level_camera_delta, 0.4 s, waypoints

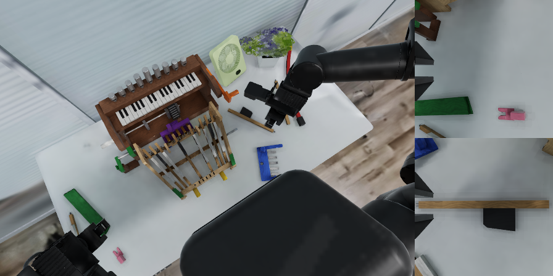R 235 786 317, 0 100 1, 47 0 88, 21. L -304 695 -44, -7 94 33, -75 17 -63, 15. Camera 848, 0 95 31, 100 0 0

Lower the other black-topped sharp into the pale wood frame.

R501545496499500500499 L500500500500500500499
